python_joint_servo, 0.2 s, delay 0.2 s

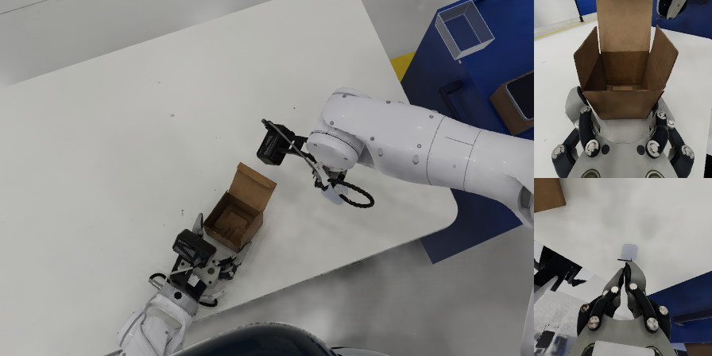R joints -3 -43 -8 -85 -10 1 68, 423 -262 100, -2 0 -100, 65 -76 -1, 2. L joints 60 -77 -37 -56 77 -16 24, 418 -58 41, 53 -83 -17, -84 -54 0, 97. Camera 203 -40 1126, 25 -11 -96, -42 -91 0
right.servo_j([-0.057, -0.749, -0.147, -1.482, -0.176, 0.023, 1.194])
right.gripper.move(0.002)
left.servo_j([1.050, -1.347, -0.650, -0.981, 1.349, -0.280, 0.419])
left.gripper.move(0.097)

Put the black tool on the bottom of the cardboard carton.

right.servo_j([0.041, -0.861, -0.079, -1.573, -0.094, 0.241, 1.344])
right.gripper.move(0.000)
left.gripper.move(0.088)
